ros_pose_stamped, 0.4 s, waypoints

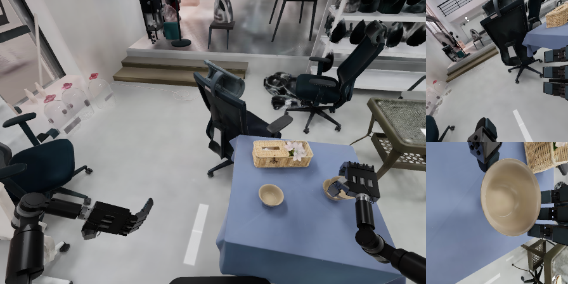R 557 -557 120, 6 0 -100, -49 87 -3, 76, tips -107 -44 143, -141 -149 130, -114 -168 131, -79 -174 130. L 468 418 142, 89 30 -35, 30 -95 -6, 114, tips -112 41 144, -161 174 130, -136 197 129, -109 216 121. Base. Camera 44 -1 933, 71 1 -70, -1 -100 -3
right_pose: {position: {x: 0.5574, y: -0.5568, z: 0.1195}, orientation: {x: -0.252, y: 0.967, z: -0.008, w: 0.031}}
right_gripper: {position: 0.0760}
right_thumb: {thumb_x: -0.1068, thumb_y: -0.0444, thumb_z: 0.1432}
right_index: {index_x: -0.1410, index_y: -0.1494, index_z: 0.1298}
right_middle: {middle_x: -0.1143, middle_y: -0.1681, middle_z: 0.1315}
right_ring: {ring_x: -0.0793, ring_y: -0.1745, ring_z: 0.1299}
left_pose: {position: {x: 0.4677, y: 0.4176, z: 0.1415}, orientation: {x: -0.816, y: -0.106, z: -0.558, w: 0.111}}
left_gripper: {position: 0.1140}
left_thumb: {thumb_x: -0.1115, thumb_y: 0.0414, thumb_z: 0.1439}
left_index: {index_x: -0.1607, index_y: 0.1740, index_z: 0.1301}
left_middle: {middle_x: -0.1360, middle_y: 0.1967, middle_z: 0.1294}
left_ring: {ring_x: -0.1093, ring_y: 0.2156, ring_z: 0.1214}
base: {forward: 0.0000, left: 0.0000, turn_left: 0.000}

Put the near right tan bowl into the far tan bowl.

right_pose: {position: {x: 0.5899, y: -0.5642, z: 0.1168}, orientation: {x: -0.297, y: 0.955, z: -0.019, w: 0.011}}
right_gripper: {position: 0.0747}
right_thumb: {thumb_x: -0.1069, thumb_y: -0.0443, thumb_z: 0.1432}
right_index: {index_x: -0.1412, index_y: -0.1497, index_z: 0.1306}
right_middle: {middle_x: -0.1145, middle_y: -0.1685, middle_z: 0.1324}
right_ring: {ring_x: -0.0789, ring_y: -0.1740, ring_z: 0.1298}
left_pose: {position: {x: 0.4675, y: 0.4179, z: 0.1415}, orientation: {x: -0.816, y: -0.106, z: -0.557, w: 0.111}}
left_index: {index_x: -0.1606, index_y: 0.1739, index_z: 0.1301}
left_middle: {middle_x: -0.1354, middle_y: 0.1961, middle_z: 0.1297}
left_ring: {ring_x: -0.1087, ring_y: 0.2148, ring_z: 0.1218}
base: {forward: 0.0000, left: 0.0000, turn_left: 0.003}
